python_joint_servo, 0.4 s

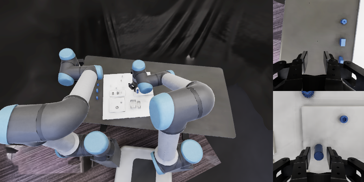R joints -158 -72 116 -134 -90 12, 426 62 58, 0 0 -100, 17 -99 0, 29. L joints -171 -91 123 -122 -90 -1, 399 447 143, 0 0 -100, 17 -99 0, 28. Camera -151 37 1080, 48 3 -87, 8 -100 1
right.servo_j([-2.761, -1.263, 2.032, -2.337, -1.571, 0.205])
right.gripper.move(0.029)
left.servo_j([-2.982, -1.589, 2.152, -2.136, -1.570, -0.014])
left.gripper.move(0.028)

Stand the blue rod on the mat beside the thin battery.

right.servo_j([-2.761, -1.262, 2.035, -2.341, -1.571, 0.205])
right.gripper.move(0.026)
